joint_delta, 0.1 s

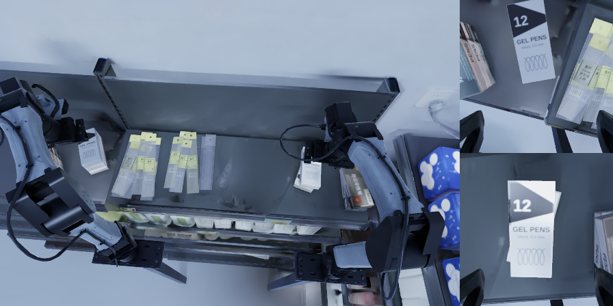R joints 10 84 71 -64 3 14, 297 -266 156, 24 -1 -97, -7 -100 0, 93. L joints 37 91 90 -76 6 20, 270 493 209, 24 6 -97, 28 -96 1, 92. Camera -114 1 930, 47 2 -88, 7 -100 1

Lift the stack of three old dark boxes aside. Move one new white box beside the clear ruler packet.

R518515441576513531499 L541562530511484498499
